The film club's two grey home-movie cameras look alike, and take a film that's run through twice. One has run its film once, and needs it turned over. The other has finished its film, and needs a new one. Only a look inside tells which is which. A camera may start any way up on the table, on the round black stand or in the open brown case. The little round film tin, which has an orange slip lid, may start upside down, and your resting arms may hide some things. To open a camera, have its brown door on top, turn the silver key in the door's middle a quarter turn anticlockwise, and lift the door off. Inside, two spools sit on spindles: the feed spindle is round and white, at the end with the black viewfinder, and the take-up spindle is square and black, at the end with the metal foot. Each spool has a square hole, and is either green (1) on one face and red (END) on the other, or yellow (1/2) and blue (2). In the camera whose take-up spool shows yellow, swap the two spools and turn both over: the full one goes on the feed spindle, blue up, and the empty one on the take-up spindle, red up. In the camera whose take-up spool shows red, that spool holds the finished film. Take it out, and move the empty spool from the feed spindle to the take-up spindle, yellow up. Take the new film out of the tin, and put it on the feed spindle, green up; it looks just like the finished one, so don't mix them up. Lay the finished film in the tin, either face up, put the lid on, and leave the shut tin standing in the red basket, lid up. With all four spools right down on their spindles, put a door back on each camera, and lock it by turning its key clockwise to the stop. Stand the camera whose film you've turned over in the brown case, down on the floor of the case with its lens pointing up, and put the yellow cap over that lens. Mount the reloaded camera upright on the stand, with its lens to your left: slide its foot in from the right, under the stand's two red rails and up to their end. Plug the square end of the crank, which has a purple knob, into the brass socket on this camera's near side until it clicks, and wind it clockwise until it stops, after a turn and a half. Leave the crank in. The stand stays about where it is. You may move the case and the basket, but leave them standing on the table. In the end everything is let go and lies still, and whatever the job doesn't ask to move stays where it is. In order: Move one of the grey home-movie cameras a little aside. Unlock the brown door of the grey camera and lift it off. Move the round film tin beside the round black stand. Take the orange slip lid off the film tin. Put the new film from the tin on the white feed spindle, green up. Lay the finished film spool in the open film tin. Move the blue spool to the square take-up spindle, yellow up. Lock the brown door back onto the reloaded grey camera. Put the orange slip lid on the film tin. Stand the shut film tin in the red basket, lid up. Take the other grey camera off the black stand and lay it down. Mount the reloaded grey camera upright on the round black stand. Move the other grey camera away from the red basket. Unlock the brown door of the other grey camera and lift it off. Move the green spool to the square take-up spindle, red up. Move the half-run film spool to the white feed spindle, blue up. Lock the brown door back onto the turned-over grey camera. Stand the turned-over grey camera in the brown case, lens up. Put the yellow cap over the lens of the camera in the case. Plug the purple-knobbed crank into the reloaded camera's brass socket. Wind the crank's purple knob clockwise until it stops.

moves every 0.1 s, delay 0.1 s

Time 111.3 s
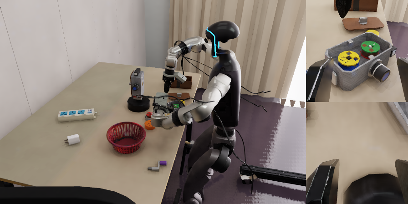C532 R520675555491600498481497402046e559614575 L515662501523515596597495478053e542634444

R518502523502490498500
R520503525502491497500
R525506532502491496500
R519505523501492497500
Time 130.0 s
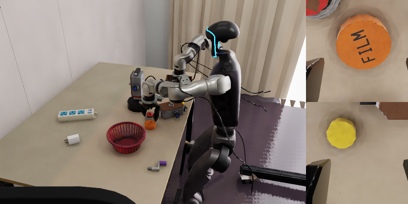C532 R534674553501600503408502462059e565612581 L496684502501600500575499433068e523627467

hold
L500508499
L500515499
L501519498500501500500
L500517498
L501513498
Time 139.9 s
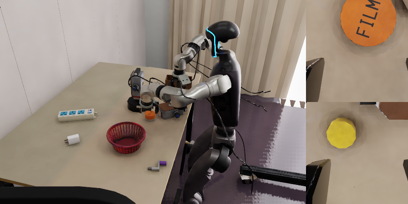C532 R534674553501600503408502462059e565612581 L494682511502590544600501493068e525631462

L504503508503494498500
L504502507503495498500
L502500505502497499500
L501499503
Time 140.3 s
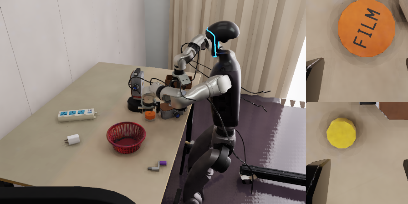C532 R534674553501600503408502462059e565612581 L495683513501589546600499499068e525632462

L501499502
L501499502
hold
hold
hold
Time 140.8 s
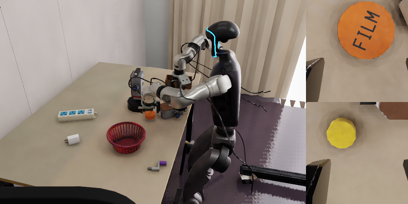C532 R534674553501600503408502462059e565612581 L495683513501588547600499499068e525632462

hold
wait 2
L500509504
L500517508
L499520510500501501500
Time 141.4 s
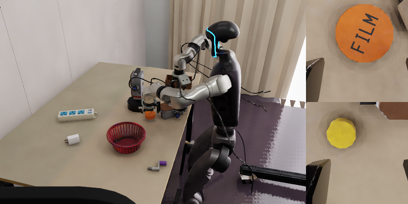C532 R534674553501600503408502462059e565612581 L497685515502588548600498499068e525634463

L497516506
L497513505
L498511504
L499510504
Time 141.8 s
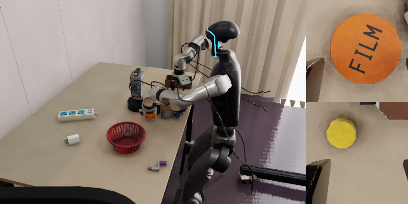C532 R534674553501600503408502462059e565612581 L496690518502588548600499499068e524637466

L499509503
L500508504
L500508504
L500508503
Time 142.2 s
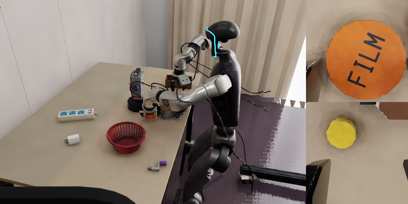C532 R534674553501600503408502462059e565612581 L496693520501588548600499499068e524638467

L499506501
L499503500
hold
hold
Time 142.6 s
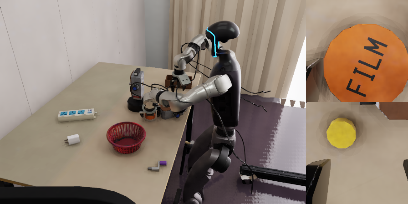C532 R534674553501600503408502462059e565612581 L496694520501588548600499499068e524639468

hold
L500501500499501500460
L500501500499501500460
L500500500500501500460
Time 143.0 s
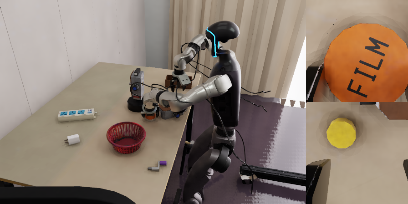C532 R534674553501600503408502462059e565612581 L496694520501588547600499499054e524639468

L499500500500500500460
L499500500500500500460
L500500499500500500460
hold
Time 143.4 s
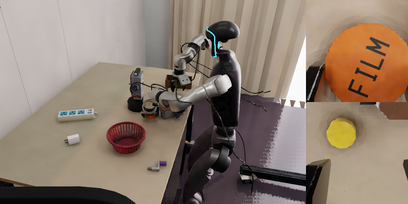C532 R534674553501600503408502462059e565612581 L496694520501588547600499499054e524639468

hold
L500496500
L500492500
L498481500500499500490
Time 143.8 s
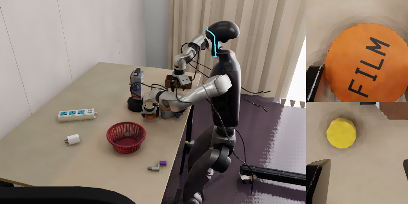C532 R534674553501600503408502462059e565612581 L496694519501589546600499499054e524638468

L495471500501498500490
L482463496501491500490
L470462491501485499490
L466467483502481499490
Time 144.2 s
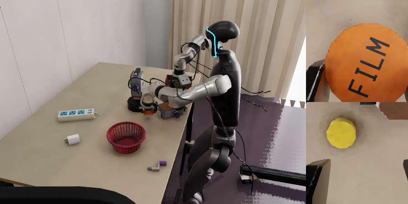C532 R534674553501600503408502462059e565612581 L491683518497589546600501506054e523634468

L467473476502480499490
L476480479502484499490
L478481477501485500490
L478482472501484500490
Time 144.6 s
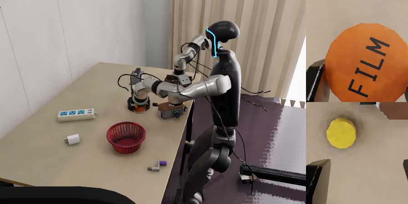C532 R534674553501600503408502462059e565612581 L481677510488589544597500526054e523629468

L480484472501485500490
L482487470501485500490
L484488466501484501490
L485489464501484501490
